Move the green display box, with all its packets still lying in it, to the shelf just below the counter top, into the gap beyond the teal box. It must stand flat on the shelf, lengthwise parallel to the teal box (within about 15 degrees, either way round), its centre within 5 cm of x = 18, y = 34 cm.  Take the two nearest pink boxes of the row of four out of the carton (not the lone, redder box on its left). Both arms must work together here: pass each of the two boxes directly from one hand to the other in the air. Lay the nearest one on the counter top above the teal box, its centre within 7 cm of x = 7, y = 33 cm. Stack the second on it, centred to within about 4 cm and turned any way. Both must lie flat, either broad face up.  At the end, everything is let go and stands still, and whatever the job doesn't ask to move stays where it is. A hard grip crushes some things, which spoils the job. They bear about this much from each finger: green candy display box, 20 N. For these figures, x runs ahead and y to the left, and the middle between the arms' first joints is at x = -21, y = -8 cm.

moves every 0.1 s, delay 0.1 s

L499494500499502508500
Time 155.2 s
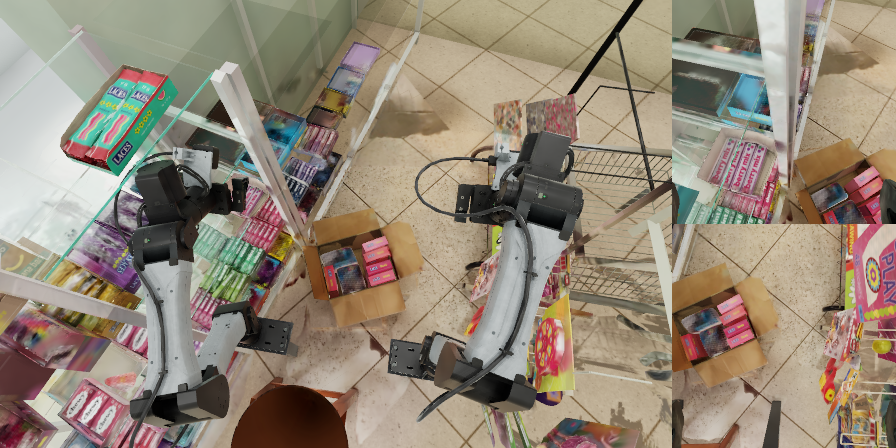C565 R563660329505590544599501485098 L429658352514556582599500483098

L499488501497504516500
L498476504499507524500
L498465508502509528500
L497463507503509529500
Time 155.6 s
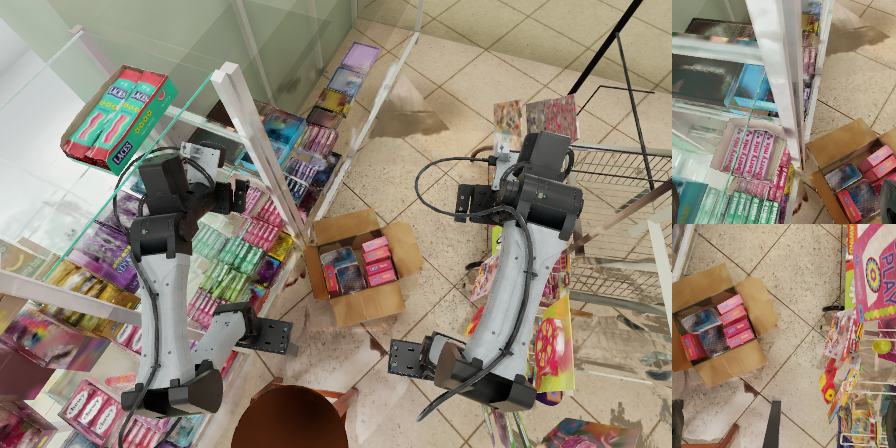C565 R563660329505590544599501485098 L429656352508563577596515477098

L497464506503509529500
L497464506503508528500
L496465506502508528500
L496465507502508528500
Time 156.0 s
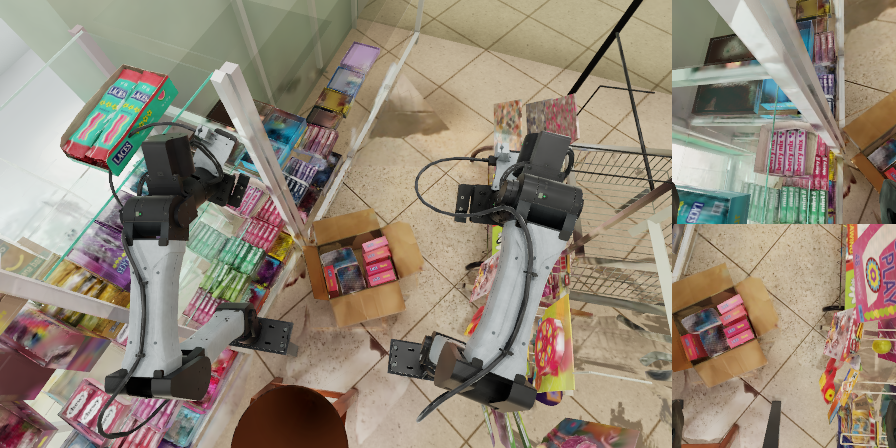C565 R563660329505590544599501485098 L431649354500566575586538466098

L496464506503508528500
L497464506503509527500
L497465505502509527500
L497465506501508527500
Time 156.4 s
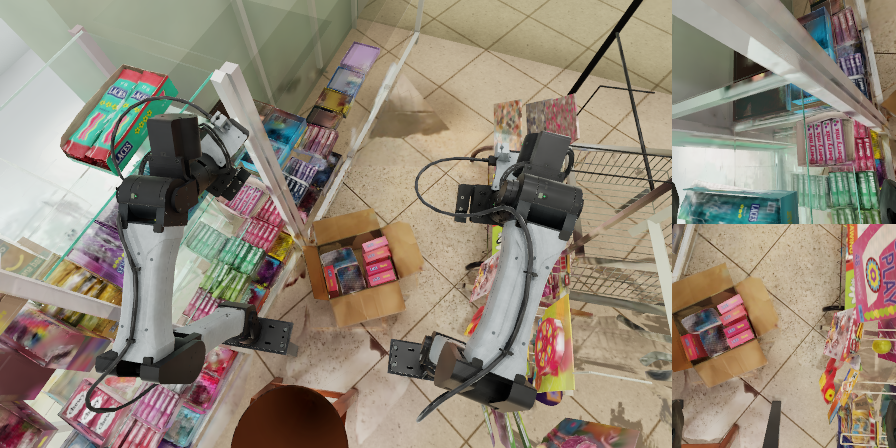C565 R563660329505590544599501485098 L431640355490566575569558457098

L498465506501509527500
L496466507502508527500
L494468508501508527500
L485472510499506526500
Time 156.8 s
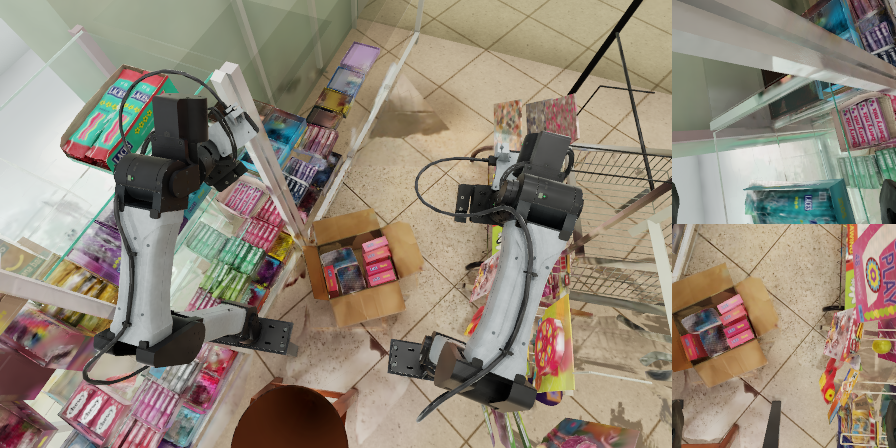C565 R563660329505590544599501485098 L431632358481563575547573450098

L477476513498504525500
L470481516497502522500
L463483517497499520500
L465487515498497514500
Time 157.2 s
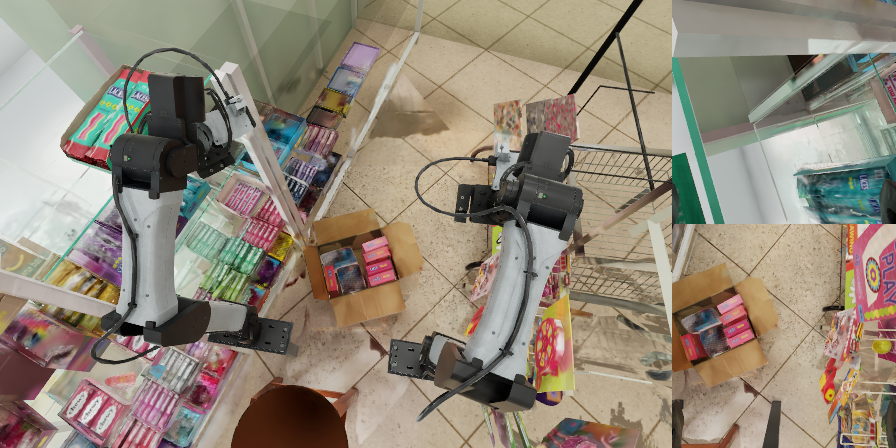C565 R563660329505590544599501485098 L424628363470561573530579446098

L469490513499496508500
L473490512501496504500
L475490513502496502500
L484491509502498501500
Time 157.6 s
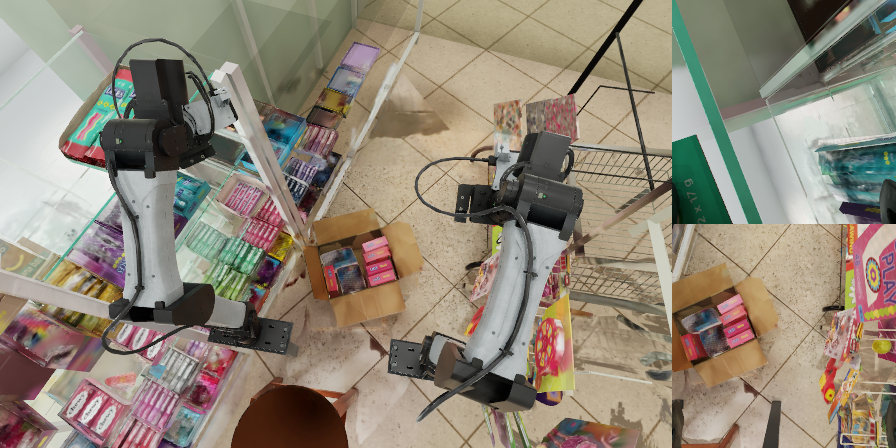C565 R563660329505590544599501485098 L414628367461561569527579445098

L491493505
L501486489502502500500
L506480475502503500500
L508478474503503500500
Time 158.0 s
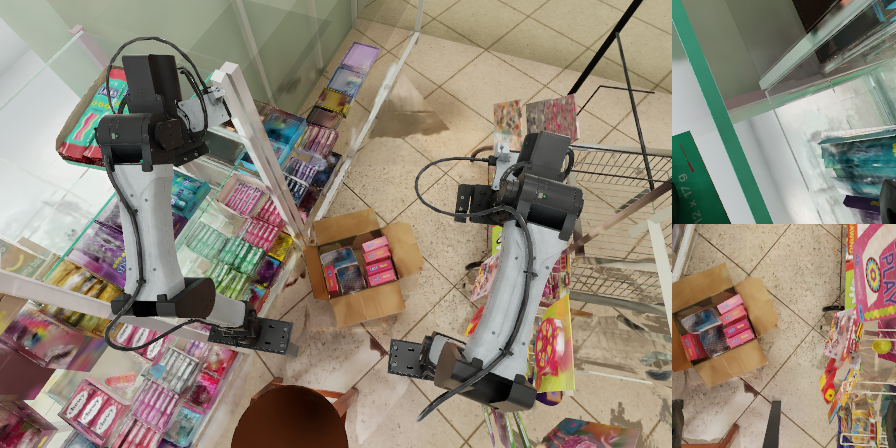C565 R563660329505590544599501485098 L413628365460564566527577442098

L504473469506502500500
L501473463507501500500
L500476468506501500500
L492478467507499500500
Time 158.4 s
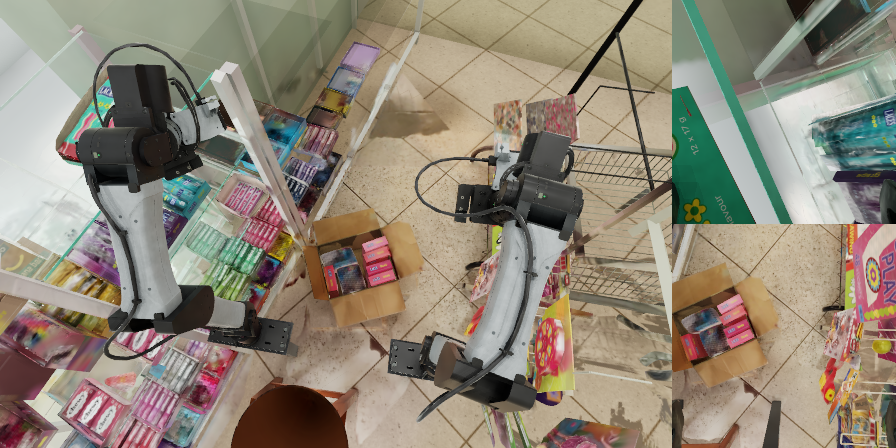C565 R563660329505590544599501485098 L413623354461562568526578443098

L485482466506496500500
L487488473504497500500
L487491473502497500500
L487494475501498500500
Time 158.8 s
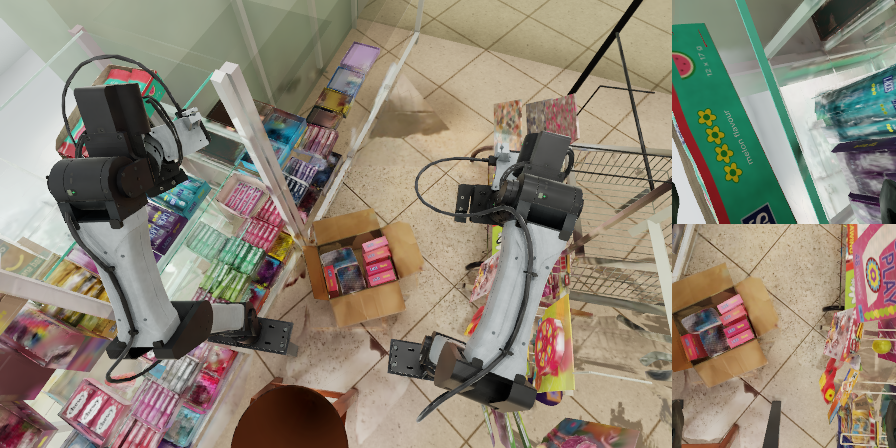C565 R563660329505590544599501485098 L408618345457559568529581448098

L488494476501498500500
L490493478502499500500
L493494482502499500500
L494495486502499500500
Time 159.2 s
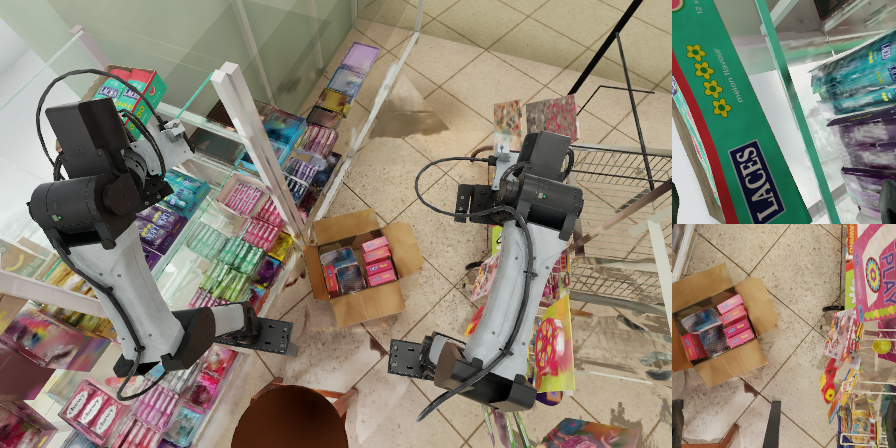C565 R563660329505590544599501485098 L403617337453558566531581451098

L496496489
L496497491501500499500
L497498492
L498497492501501499500
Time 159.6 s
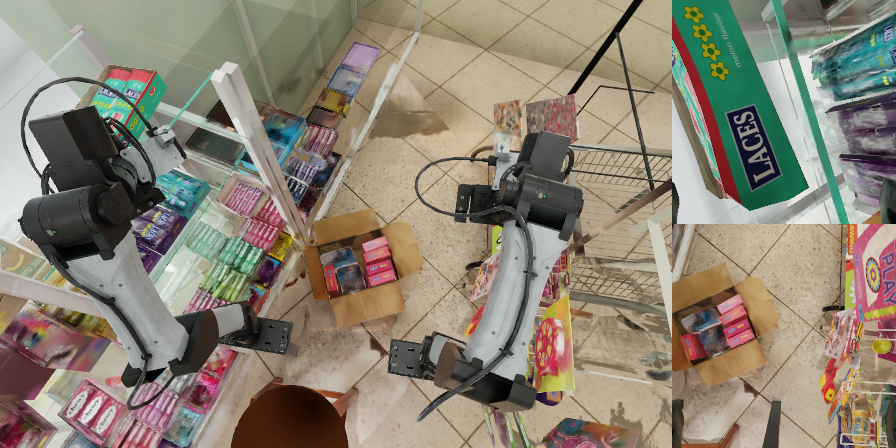C565 R563660329505590544599501485098 L401617334451558565533581452098

L499496492501501500500
L499496493
L500495495
L502495496
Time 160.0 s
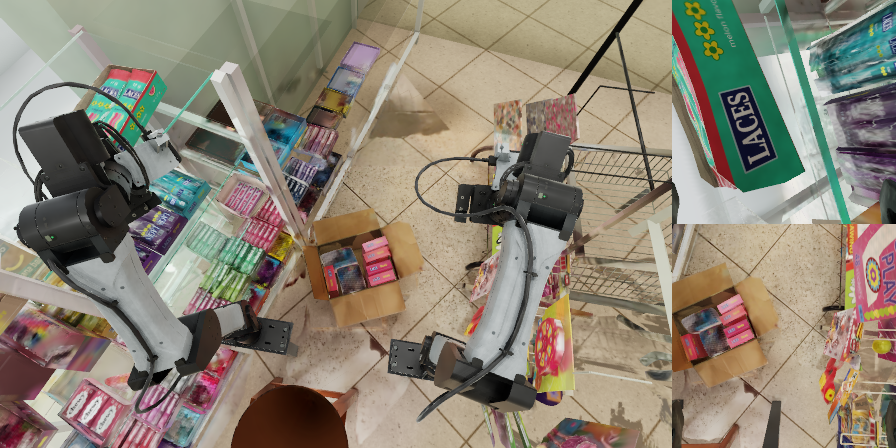C565 R563660329505590544599501485098 L399617332450559564533581452098

L503495497
L503495497
L502495497
L502495498
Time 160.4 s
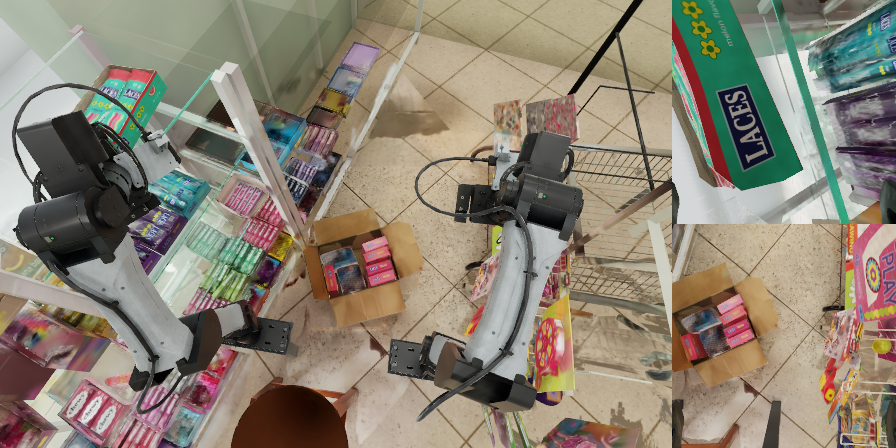C565 R563660329505590544599501485098 L400617332451559564533581451098

L502495498
L501496499
L500498499
L500499500
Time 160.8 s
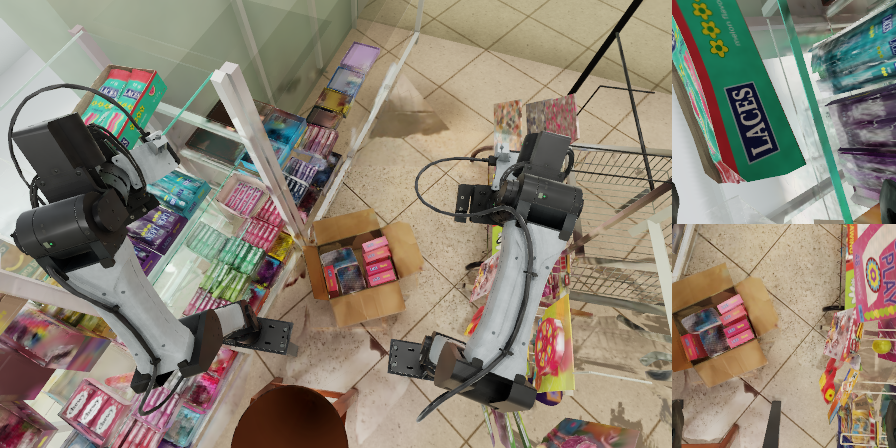C565 R563660329505590544599501485098 L400616331452558566533582452098

hold
hold
hold
hold
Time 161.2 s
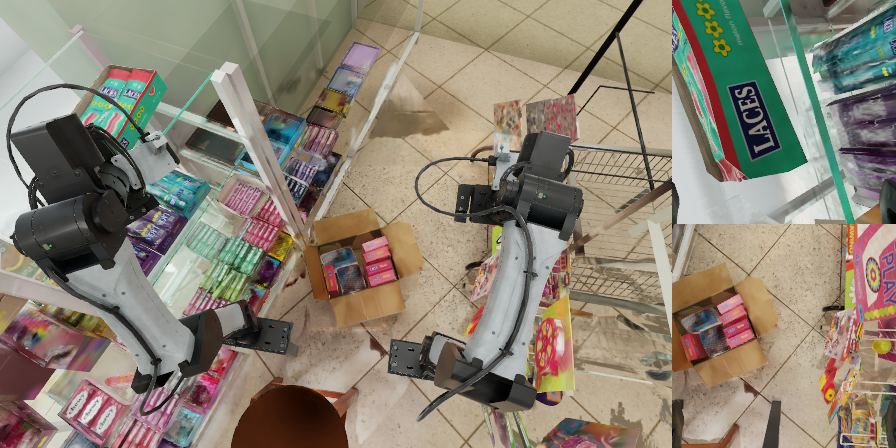C565 R563660329505590544599501485098 L400615331452557566532582453098

L496505506498500498500
L492509511497500497500
L490511511497500497500
L490514514496501497500
L493513513496502497500
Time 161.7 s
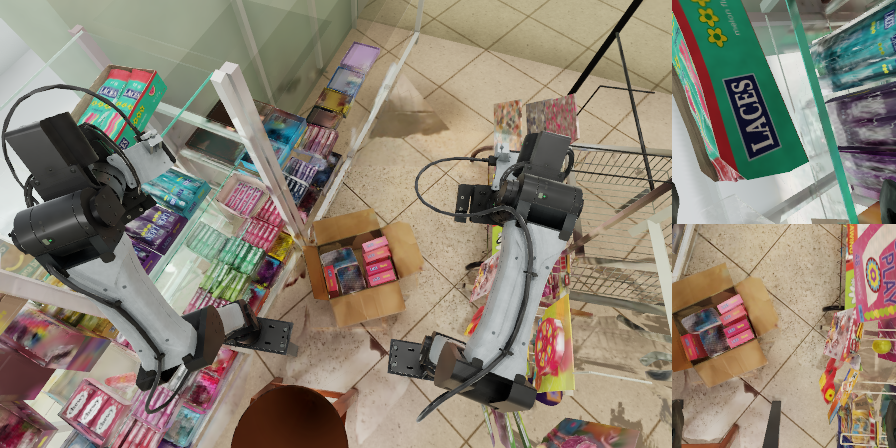C565 R563660329505590544599501485098 L397617332452559564535580452098

L496514510497502498500
L497514508
L498514506
L500511501
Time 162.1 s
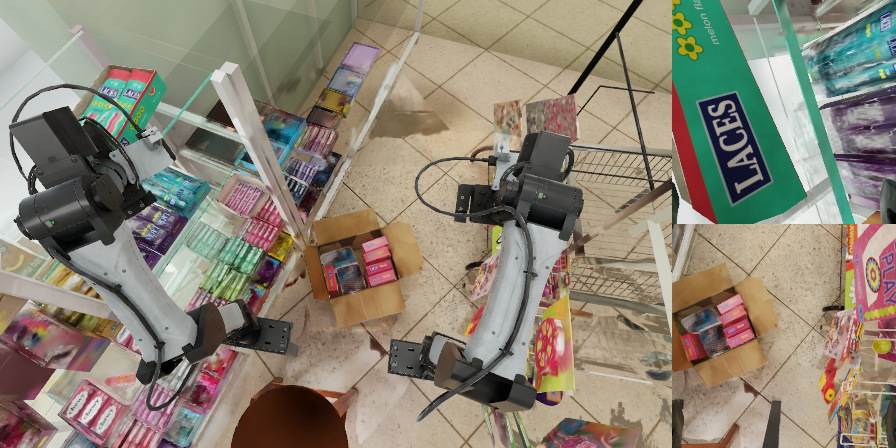C565 R563660329505590544599501485098 L396622336454563563536578448098

L500509500
L500511500
L499512501498499499500
L499510502
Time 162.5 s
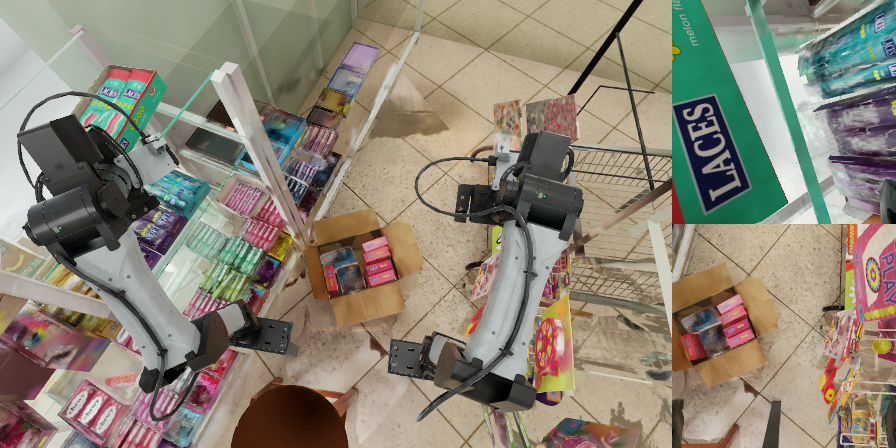C565 R563660329505590544599501485098 L396623335454562563536578449098

L498507503
L498507503
L498507503
L498507503
L498507503
L498506503
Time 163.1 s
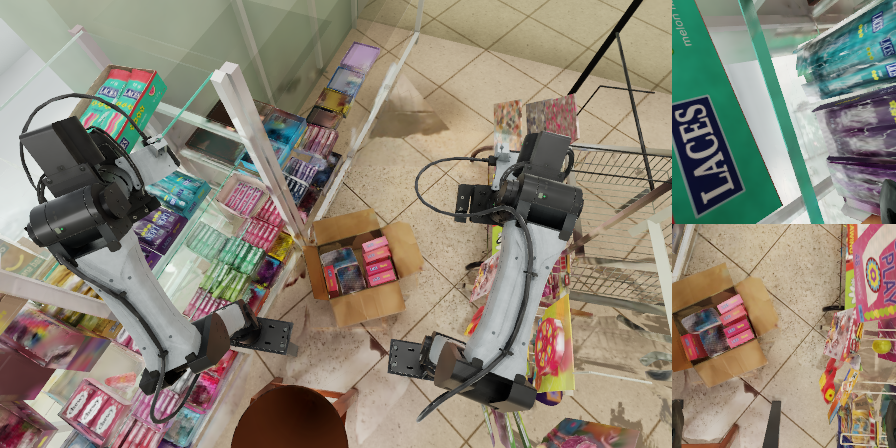C565 R563660329505590544599501485098 L396624335454562564536579449098

L499505501
L500504500
L500503499
L499503499
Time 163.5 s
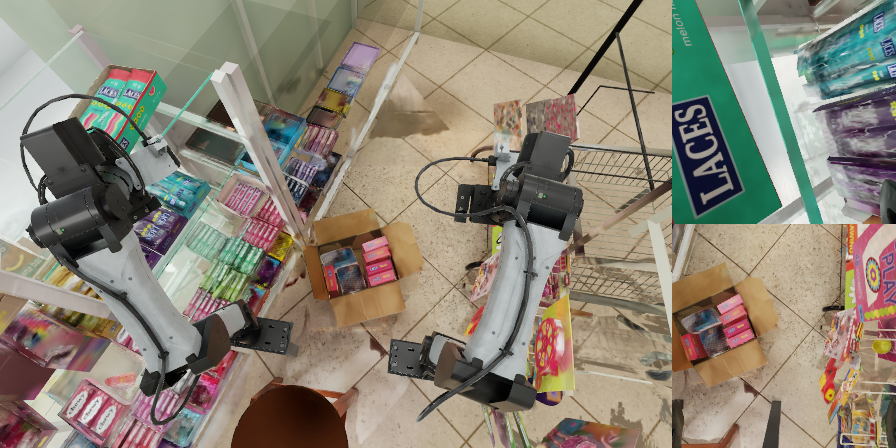C565 R563660329505590544599501485098 L396624335454562564536579450098

L499503499
L499503499
L499503500
L499503500
L503503500499501500500
L508504500
L512504501499504500500
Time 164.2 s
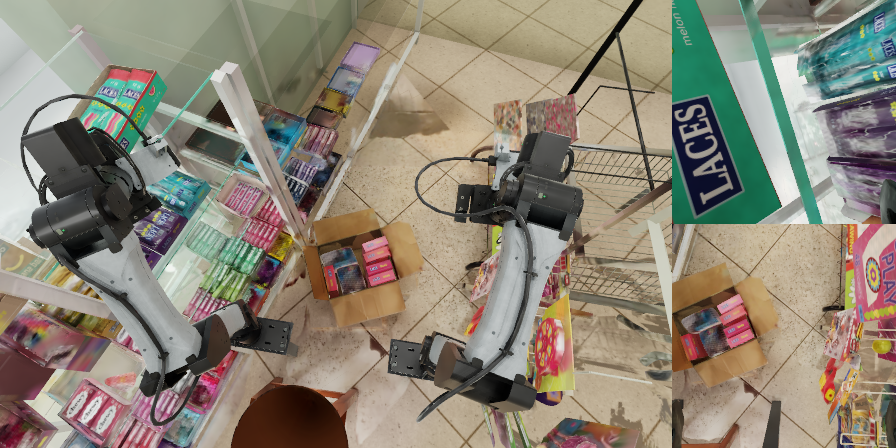C565 R563660329505590544599501485098 L396624335452561563536579450098

L514503501499507499500
L517503503499510498500
L520503504499512498500
L523503504499513498500
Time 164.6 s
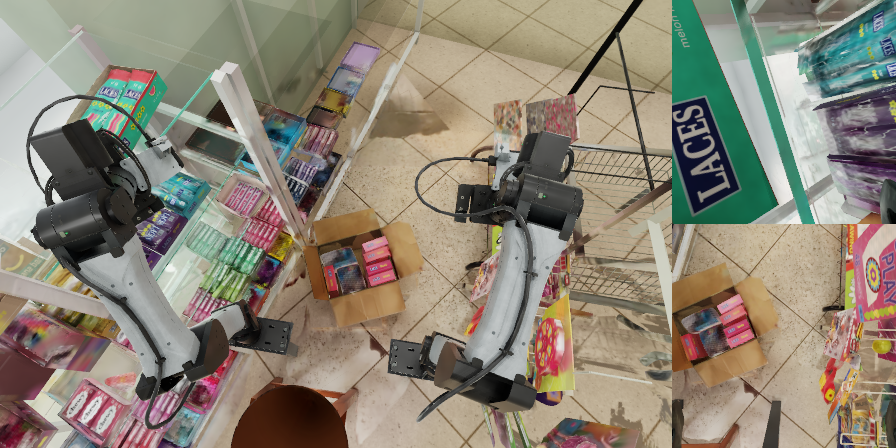C565 R563660329505590544599501485098 L398624334453561564534580450098

L524503505499514498500
L520503505499512498500
L520502505499512498500
L520503505499513498500
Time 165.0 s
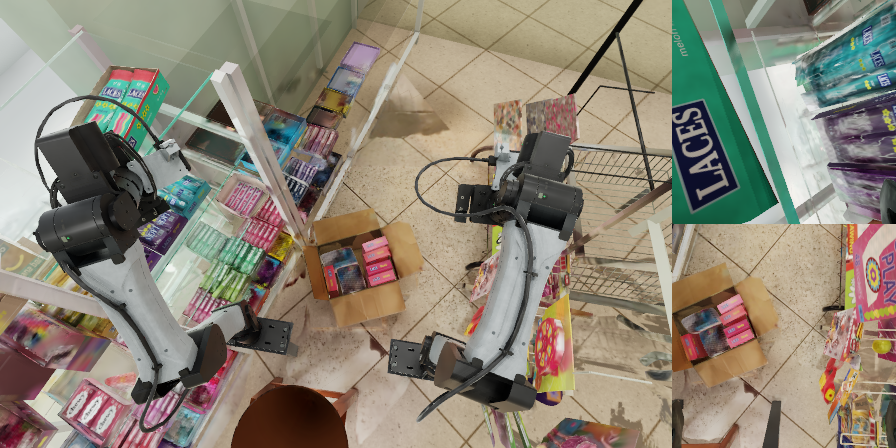C565 R563660329505590544599501485098 L401624334456561566531580448098

L521502505500513498500
L522502505499513498500
L523503505499514497500
L521503506499513497500
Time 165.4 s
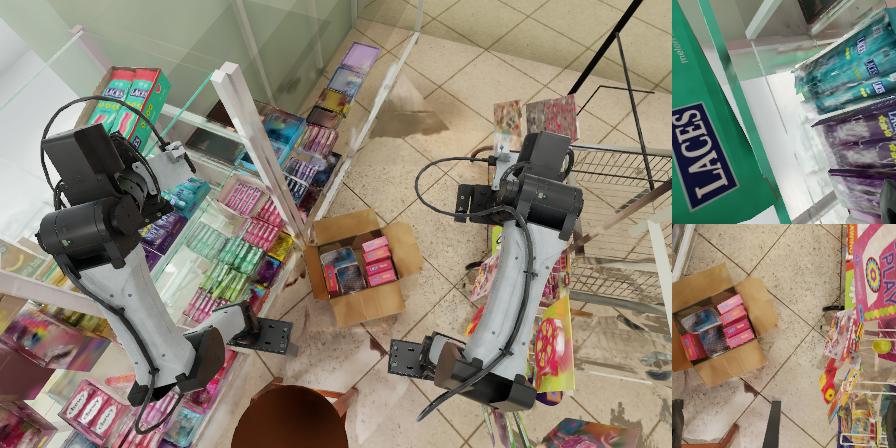C565 R563660329505590544599501485098 L404624334458560568529580447098

L518502505499512497500
L517502505499511497500
L516502505500511498500
L516502505500511498500
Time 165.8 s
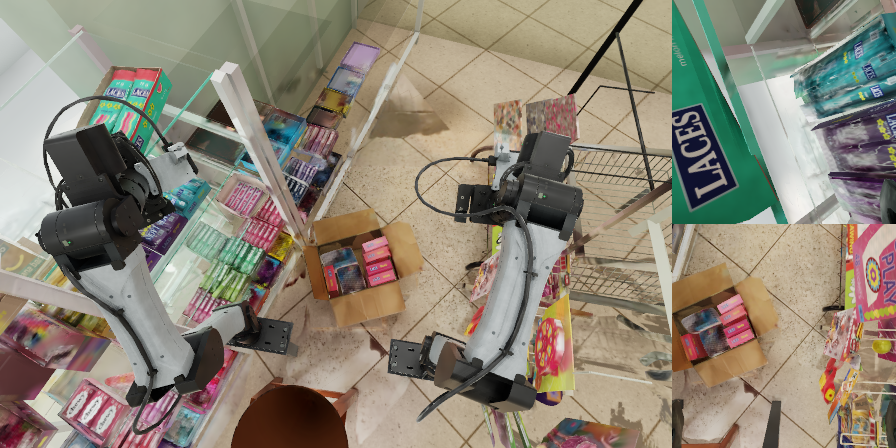C565 R563660329505590544599501485098 L405624334459560568528580447098

L516503504499511497500
L515503505499511497500
L515503505499511497500
L515502505499510498500
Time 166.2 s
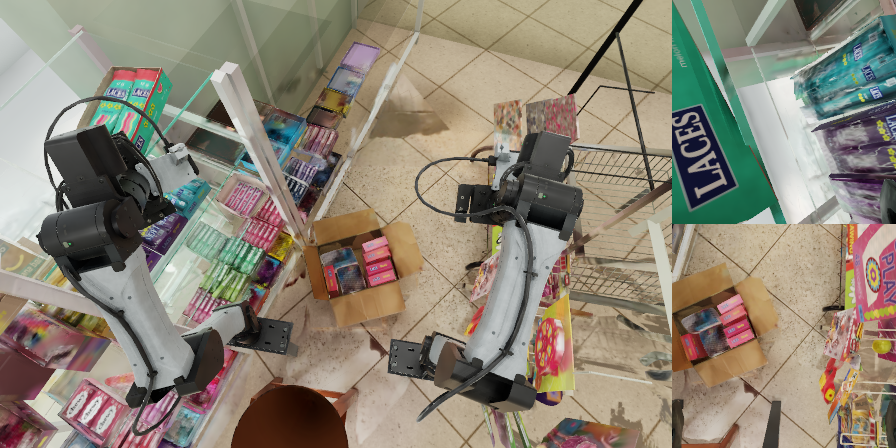C565 R563660329505590544599501485098 L405624334460560569528580446098

L514502505499509497500
L513502505499509497500
L512502505499509497500
L513502505499509497500
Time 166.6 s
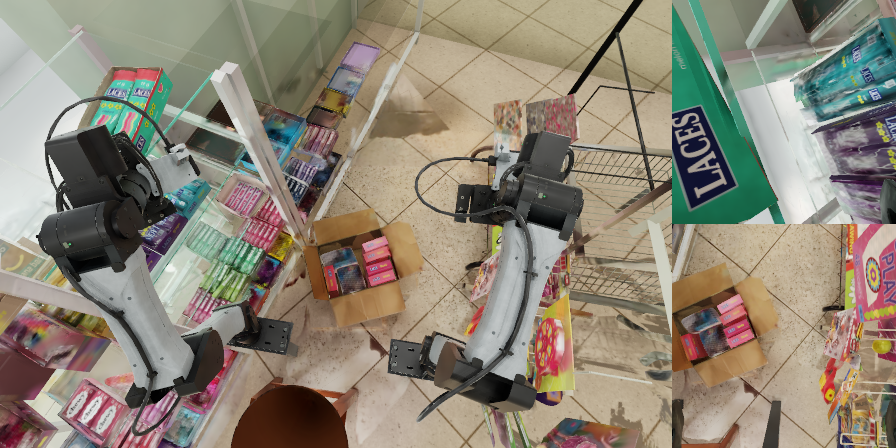C565 R563660329505590544599501485098 L405624335461560569527580446099

L511498505499509497500
L510495505499509497500
L510495505500510498500
L510495506501511498500
L512497506501511498500
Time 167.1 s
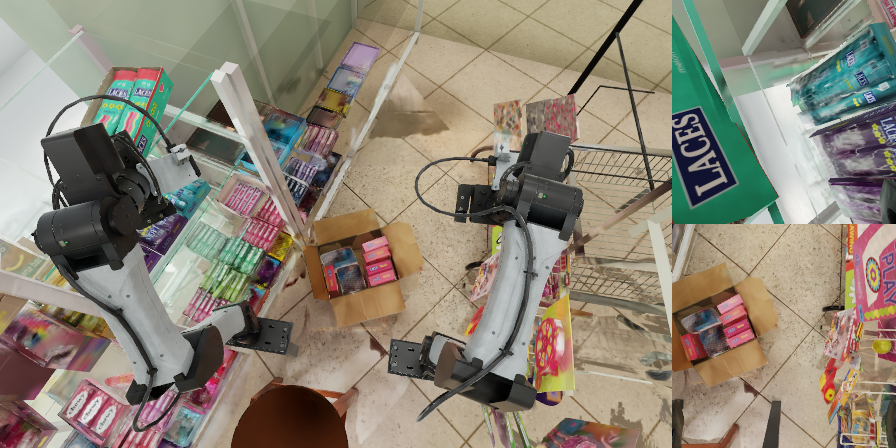C565 R563660329505590544599501485098 L406624334464562569526578443099

L515497506501512499500
L518497508501512499500
L521497508501512499500
L525497509501513498500
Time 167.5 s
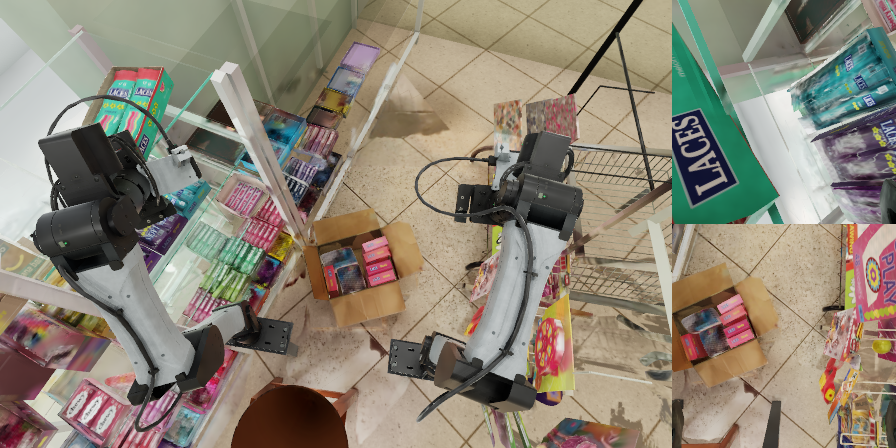C565 R563660329505590544599501485098 L409624335468562571523578442099

L524497509501512498500
L522497508501511498500
L520497508501509498500
L516497507501508498500
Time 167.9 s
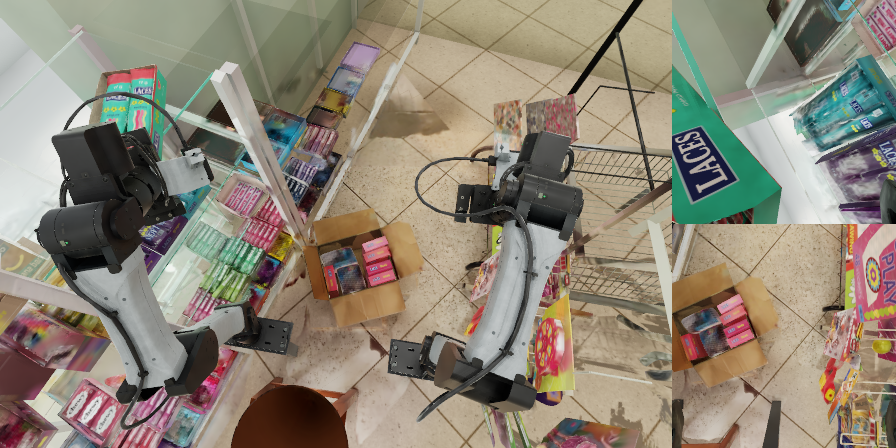C565 R563660329505590544599501485098 L415624337475563574517578440099

L514497507501506499500
L513496507501506499500
L513496507501506498500
L511496507502505498500
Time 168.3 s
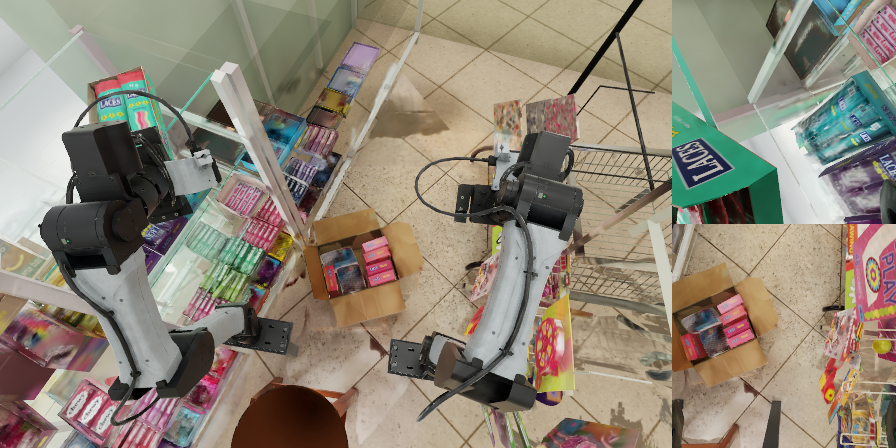C565 R563660329505590544599501485098 L418624337479563575514578438099

L510496506502504498500
L507496505502503498500
L505496505502502499500
L504496504502502499500
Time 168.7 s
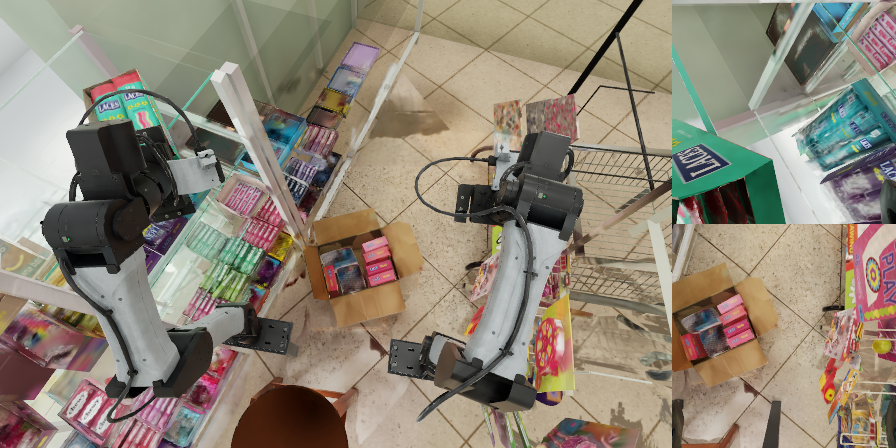C565 R563660329505590544599501485098 L419624338480563575513578438099

L504496504
L504496504
L503496504
L503496504
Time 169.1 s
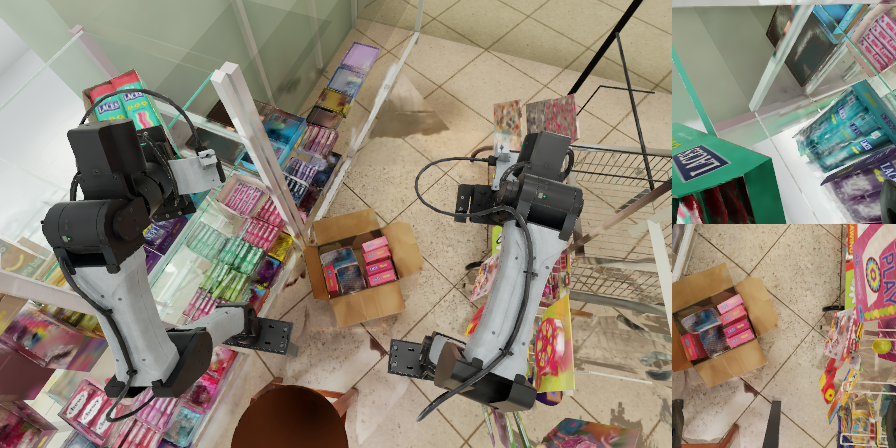C565 R563660329505590544599501485098 L420624338481563575513578438099

L502497502
L502497501
L501497500
L500497500
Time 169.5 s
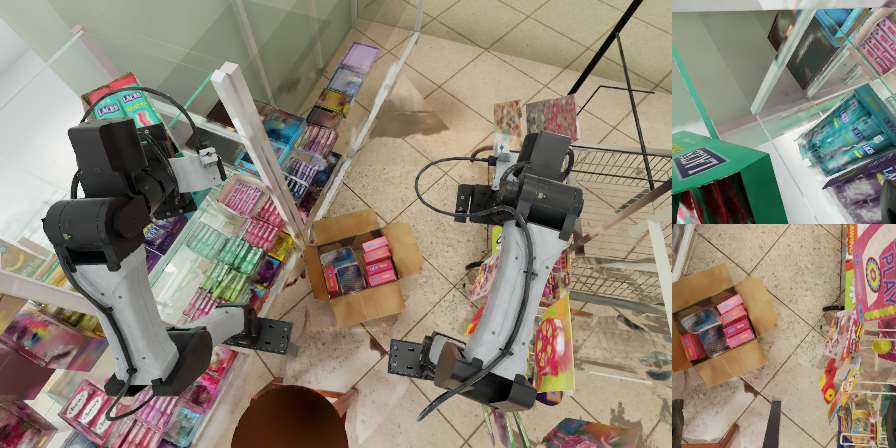C565 R563660329505590544599501485098 L420624339482563576513578438099

L500498499
L500498499
L499498499
L499498499
L499498499
L499498499
L499498499
L499498499
L499498499
L499498499
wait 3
L498489501503499501495
L496479503506497502495
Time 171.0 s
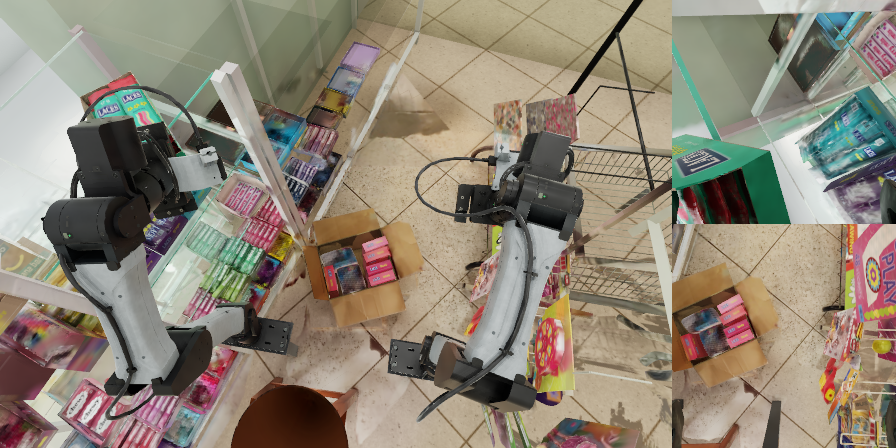C565 R563660329505590544599501485098 L421622339483562577513579440096

L494480506512495504495
L492488509516492506495
L490501507516490507495
L487507501514488507495
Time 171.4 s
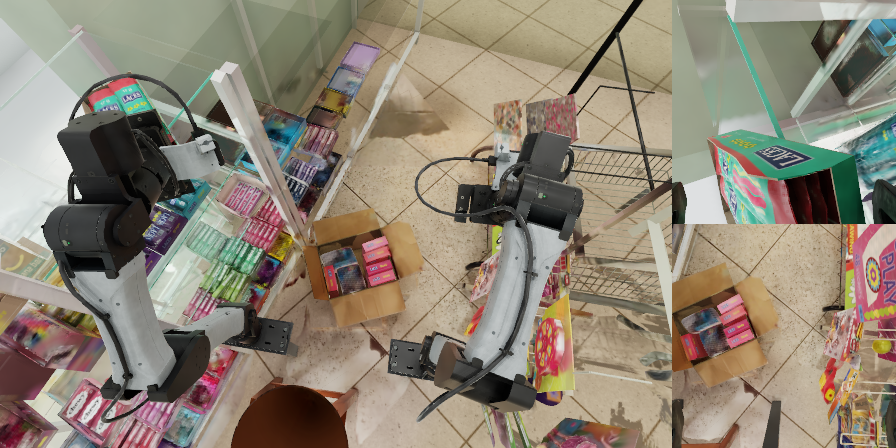C565 R563660329505590544599501485098 L421614344480543588510590458089

L486508499514487507495
L485507501514486507495
L485509503513486507495
L485511503513486508495
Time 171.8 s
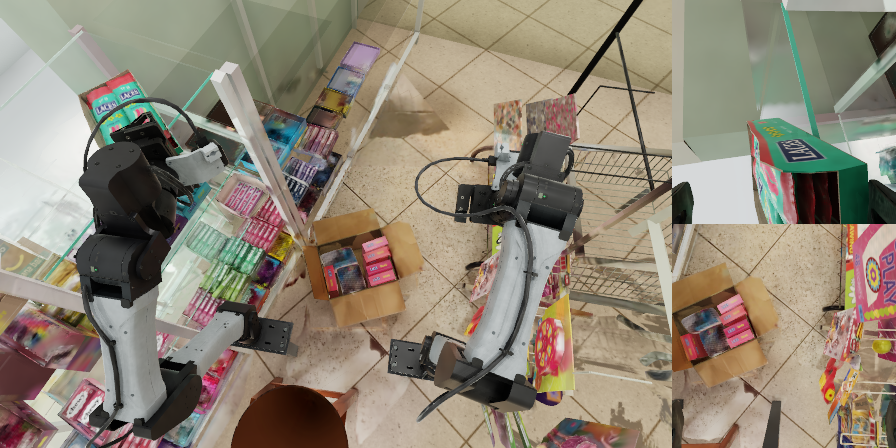C565 R563660329505590544599501485098 L420612345472520594509598482083

L486511502512487509495
L487513501510488509495
L488516502504490508500
L490518503499492506500
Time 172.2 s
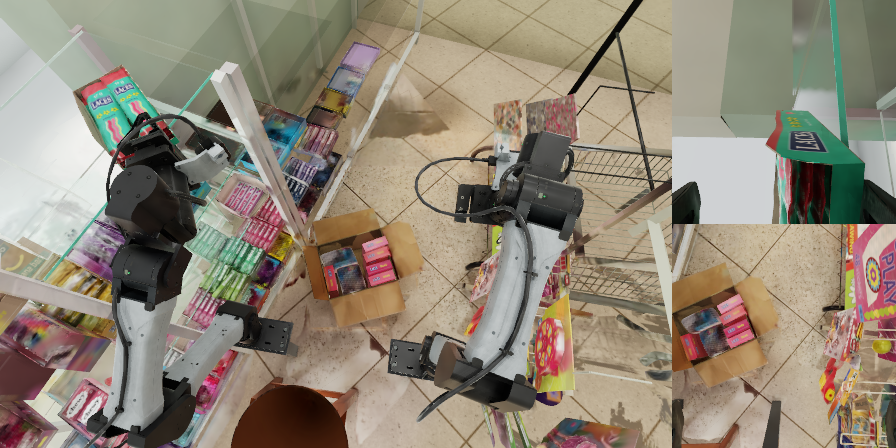C565 R563660329505590544599501485098 L418613346464501593504600501077

L492516505498494505500
L493513504498495503500
L494514502497496503495
L493514502496496502495
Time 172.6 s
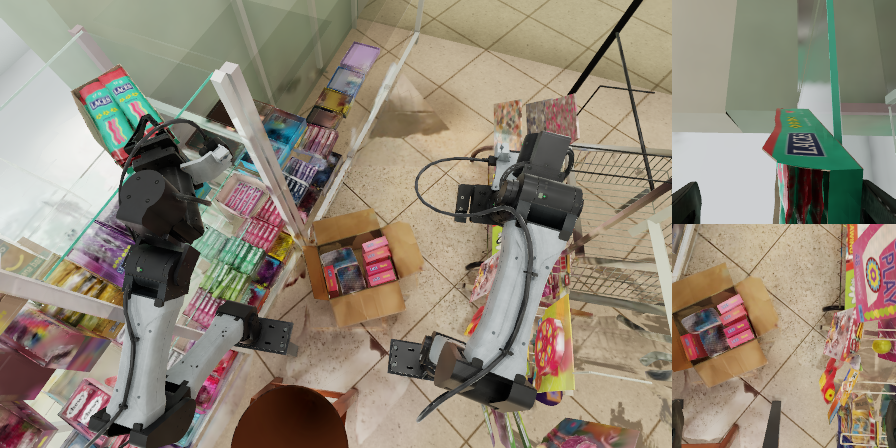C565 R563660329505590544599501485098 L418614347463499593501600502074

L493513501496496502495
L494512501496496501495
L495512501496497501495
L495511501496497501495
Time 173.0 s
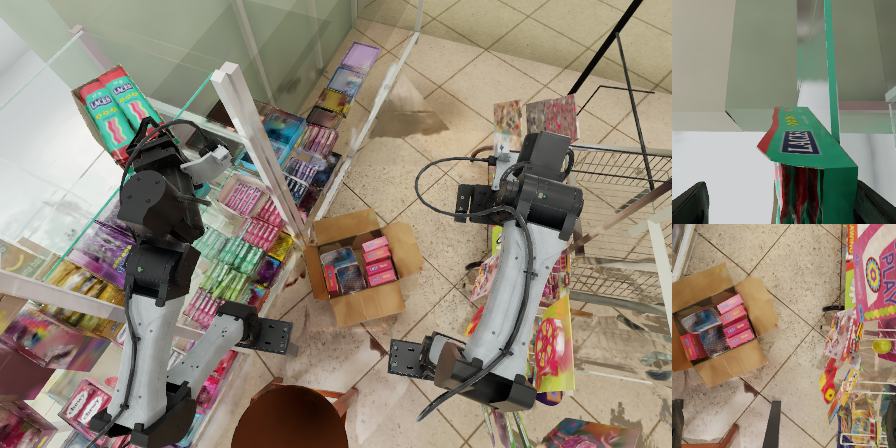C565 R563660329505590544599501485098 L417615347462499592501600502067

L495511501497497501495
L495509501497497501495
L497507500498498501495
L498503500499498500495
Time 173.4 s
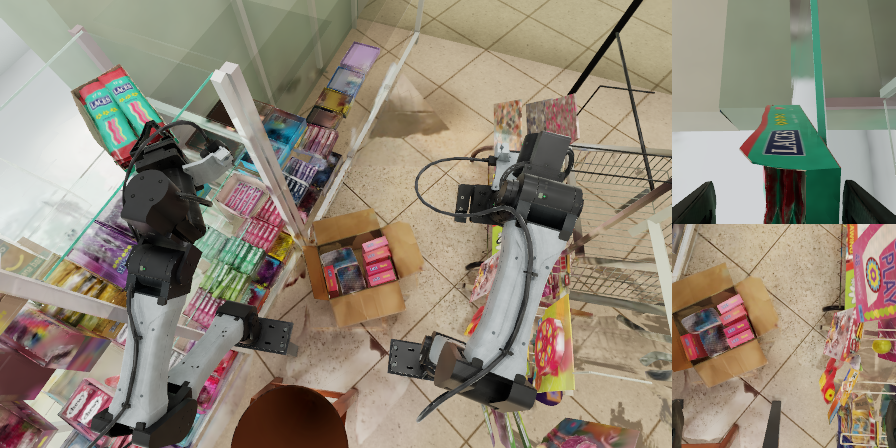C565 R563660329505590544599501485098 L417617348461501592500600499060

L498502500499499500495
L499501500500499500495
L500501500500500500495
L501501500500500500495
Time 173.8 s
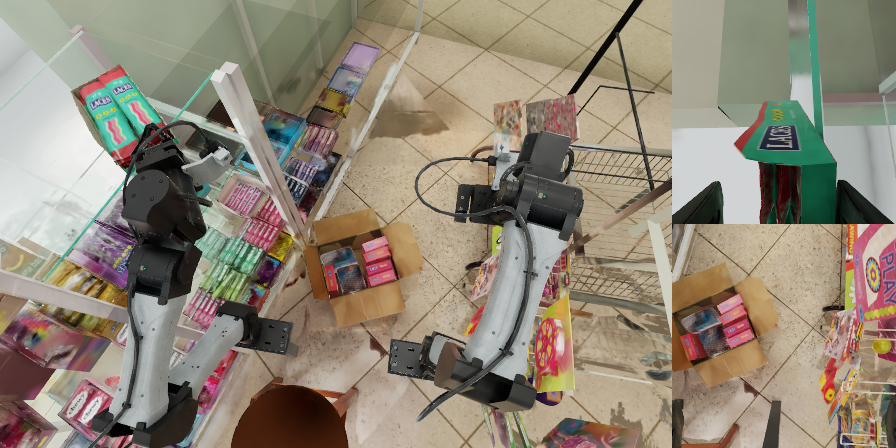C565 R563660329505590544599501485098 L416618348459501591500600499053

L501499500500501500495
L501499500500501500495
L501499500500501500495
L501499500500501500495
